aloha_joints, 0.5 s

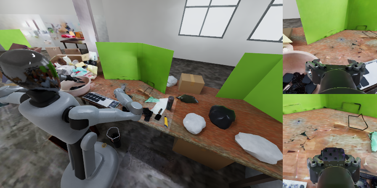R joints 8 45 -53 98 110 -21 57, 635 -167 83, 67 0 -74, 0 -100 1, 86. L joints 102 -9 -75 -100 -72 34 24, 534 430 247, 74 -35 -57, -41 -91 3, 101. Camera -187 -651 904, 72 27 -63, 36 -93 1
[1.783, -0.154, -1.302, -1.747, -1.255, 0.588, 0.418, 1.00, 0.137, 0.784, -0.924, 1.712, 1.923, -0.362, 0.989, 0.85]

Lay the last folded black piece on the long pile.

[1.783, -0.154, -1.302, -1.747, -1.255, 0.588, 0.418, 1.00, -0.002, 0.477, -0.900, 1.967, 1.831, -0.313, 0.897, 0.64]
